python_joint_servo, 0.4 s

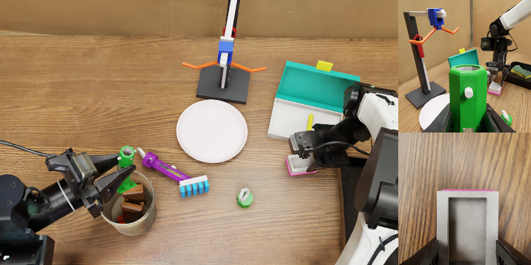R joints -14 122 86 -66 -20 -116, 350 -283 31, -9 36 -93, 98 17 -3, 45. L joints 5 40 22 12 59 5, 239 119 275, 56 -82 -4, -83 -56 -3, 24. Camera -2 -2 867, 46 -1 -89, 1 -100 1
right.servo_j([-0.251, 2.132, 1.497, -1.154, -0.346, -2.019])
right.gripper.move(0.045)
left.servo_j([0.080, 0.695, 0.392, 0.214, 1.036, 0.089])
left.gripper.move(0.024)

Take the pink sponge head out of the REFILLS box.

right.servo_j([-0.251, 2.128, 1.501, -1.152, -0.370, -2.025])
right.gripper.move(0.066)
left.gripper.move(0.000)
